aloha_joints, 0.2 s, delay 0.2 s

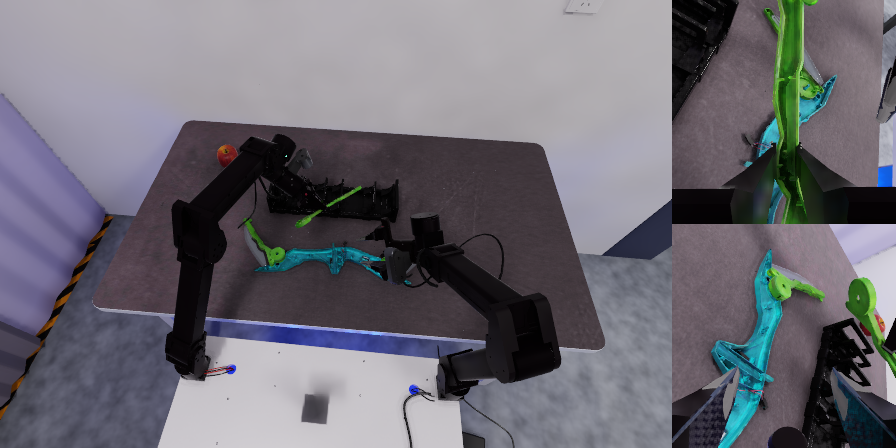R joints 17 79 43 -8 -47 -94, 283 -88 153, 23 84 -48, 63 25 74, 61. L joints -19 128 122 -71 48 37, 401 32 179, -12 -75 -65, -86 -25 45, 15. Camera -180 -47 941, 57 4 -82, 7 -100 0
[-0.333, 2.240, 2.122, -1.240, 0.835, 0.652, 0.16, 0.292, 1.384, 0.745, -0.135, -0.812, -1.639, 0.66]

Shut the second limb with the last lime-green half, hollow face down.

[-0.343, 2.143, 1.887, -0.991, 1.050, 0.338, 0.00, 0.460, 1.352, 0.485, 0.608, -0.648, -1.153, 0.67]
